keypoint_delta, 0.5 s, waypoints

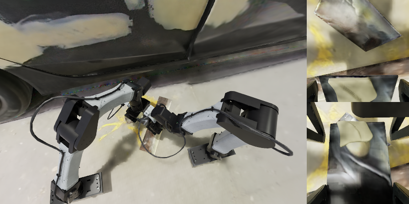R -13 712 251, -53 77 36, 55 -1 84, 71. L -75 720 292, 7 100 -6, 55 1 83, 89. Camera 822, 0 89 45, 100 0 0

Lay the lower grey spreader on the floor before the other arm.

R500500500503500505497500495 L500499500488501482512501519
